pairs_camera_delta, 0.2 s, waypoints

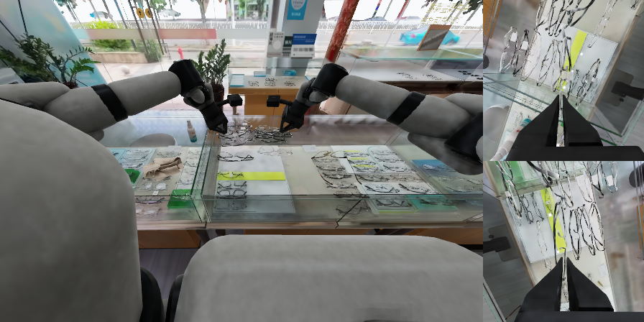R 162 -124 604, -30 52 80, 27 -75 60, 6. L -67 -115 586, 34 48 81, 38 72 -58, 5. Base. Camera 439, 0 -70 -71

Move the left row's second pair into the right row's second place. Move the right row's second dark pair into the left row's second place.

R: position x=-7 y=-2 z=-2 rotation rx=+0.0 ry=-0.4 rz=-0.1 grip=-5 | L: position x=-29 y=-2 z=+2 rotation rx=-0.4 ry=+2.5 rz=+2.6 grip=-5 | base forward=+0 left=+0 turn_left=+0.0
